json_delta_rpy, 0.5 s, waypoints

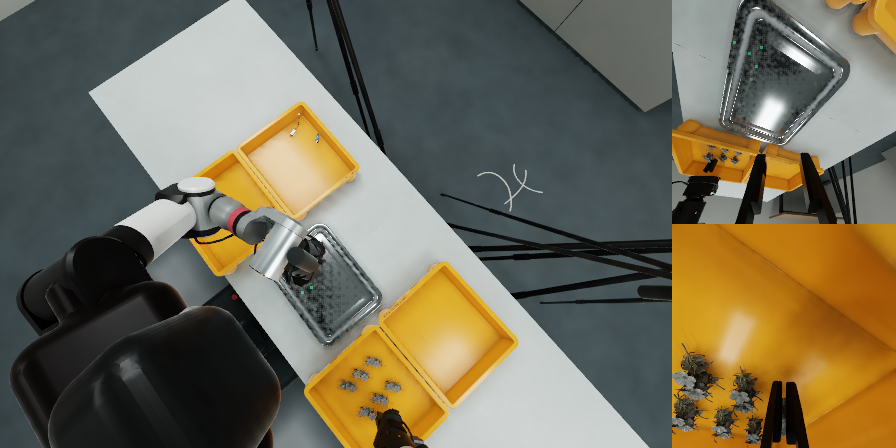R 136 -441 32, 1 0 -100, -85 -52 -1, 3. L 271 42 209, 1 -3 -100, 86 51 0, 32. Camera 301 -21 1019, 12 14 -98, 78 -63 0

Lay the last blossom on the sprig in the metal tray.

{"right": {"position": {"x": 0.2, "y": 1.6, "z": -12.7}, "rotation": {"roll": 0.1, "pitch": 0.0, "yaw": 0.1}, "grip": 0.31}, "left": {"position": {"x": -0.1, "y": 0.0, "z": 0.1}, "rotation": {"roll": 0.0, "pitch": 0.0, "yaw": -0.1}, "grip": 0.64}}
